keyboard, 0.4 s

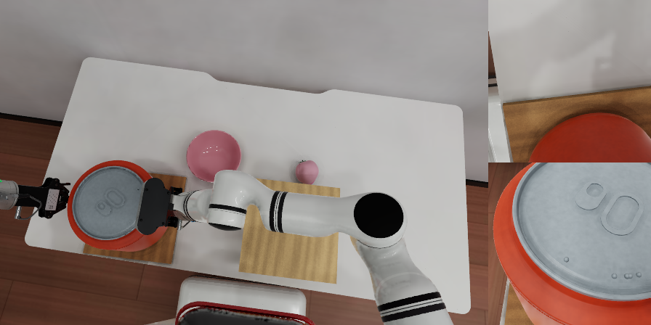R -184 790 127, -48 86 13, 11 -9 99, 0. L -408 785 143, 43 90 9, 13 -16 98, 0. Camera 829, 0 96 29, 100 0 0

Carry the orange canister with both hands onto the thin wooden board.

R> d8 f2 s1 l1 L> a9 f2 w1 j1
